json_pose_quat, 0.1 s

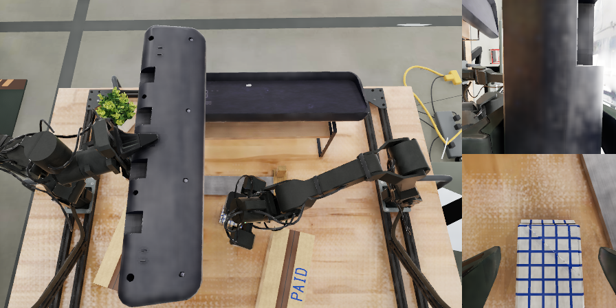R -56 5 49, 14 51 -85, 97 -24 2, 75. L -4 164 385, 27 -96 6, -2 5 100, 54. Camera -305 13 1015, 41 0 -91, 0 -100 0
{"right": {"position": [-0.056, 0.005, 0.049], "rotation": [0.164, -0.756, -0.594, -0.223], "gripper": 0.075}, "left": {"position": [-0.004, 0.164, 0.385], "rotation": [0.720, 0.681, 0.091, 0.098], "gripper": 0.054}}

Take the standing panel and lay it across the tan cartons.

{"right": {"position": [-0.050, -0.002, 0.089], "rotation": [0.201, -0.717, -0.619, -0.249], "gripper": 0.076}, "left": {"rotation": [0.720, 0.681, 0.091, 0.097], "gripper": 0.040}}
